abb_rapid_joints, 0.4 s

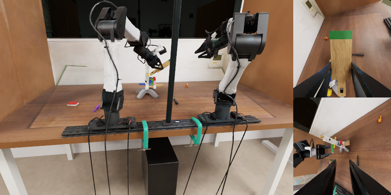R joints -23 55 58 -51 -51 11, 266 -222 297, 69 55 -47, 9 -71 -70, 31. L joints -26 93 73 -29 36 53, 337 -24 220, 22 -76 -61, -96 -8 -25, 44. Camera -597 174 378, 93 -11 -36, -12 -99 0
T_ROB_R: MoveAbsJ [-23.0,55.0,58.0,-51.0,-50.9,10.6], vmax, fine, tool0;
T_ROB_R: g_MoveTo 31.3;
T_ROB_L: MoveAbsJ [-26.1,93.0,72.8,-29.0,36.0,53.4], vmax, fine, tool0;
T_ROB_L: g_MoveTo 43.5;

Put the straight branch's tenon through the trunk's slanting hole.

T_ROB_R: g_MoveTo 31.6;
T_ROB_L: MoveAbsJ [-32.7,103.0,87.6,-31.4,41.7,61.2], vmax, fine, tool0;
T_ROB_L: g_MoveTo 32.0;
